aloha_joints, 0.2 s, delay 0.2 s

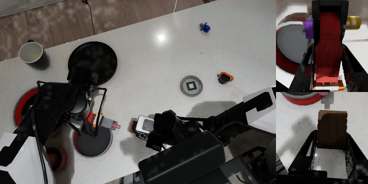R joints 61 102 -44 -26 -19 -3, 254 6 94, 47 53 -71, 74 -67 -1, 36. L joints -33 120 -113 67 24 -81, 379 170 97, 13 16 -98, 76 -65 -1, 34. Camera 186 51 718, 29 -13 -95, -41 -91 0
[-0.569, 2.088, -1.973, 1.166, 0.411, -1.409, 0.33, 1.065, 1.787, -0.762, -0.453, -0.332, -0.061, 0.36]

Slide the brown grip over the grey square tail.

[-0.569, 2.088, -1.973, 1.166, 0.411, -1.409, 0.00, 1.085, 1.827, -0.827, -0.424, -0.343, -0.056, 0.00]
